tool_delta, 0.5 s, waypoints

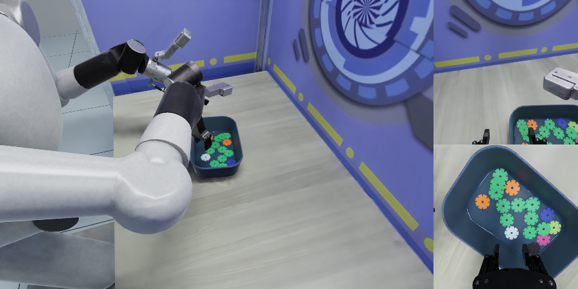R -61 600 606, 12 98 13, 70 1 -72, 40. L -57 518 752, 81 58 9, 10 1 -99, 69. Camera 681, -2 71 70, 100 2 0

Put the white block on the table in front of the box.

R511501559502500484499 L493440491500500500470
